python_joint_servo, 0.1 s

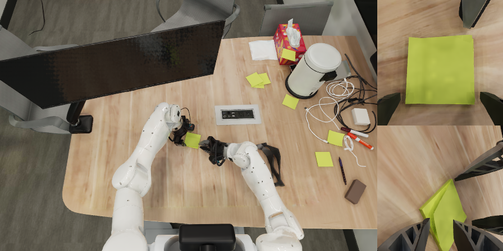R joints -74 -64 64 -87 -49 -34 43, 474 -35 38, 37 71 -60, 45 43 78, 22. L joints 33 -79 -39 -45 25 9 -82, 518 47 32, -7 -33 -94, -98 22 0, 80. Camera 67 49 1164, 42 -1 -91, 0 -100 1
right.servo_j([-1.289, -1.109, 1.115, -1.525, -0.861, -0.587, 0.745])
right.gripper.move(0.022)
left.servo_j([0.576, -1.385, -0.679, -0.784, 0.433, 0.163, -1.430])
left.gripper.move(0.080)

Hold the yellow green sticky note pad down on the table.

right.servo_j([-1.287, -1.124, 1.107, -1.512, -0.878, -0.583, 0.734])
right.gripper.move(0.021)
left.servo_j([0.565, -1.376, -0.624, -0.778, 0.395, 0.171, -1.405])
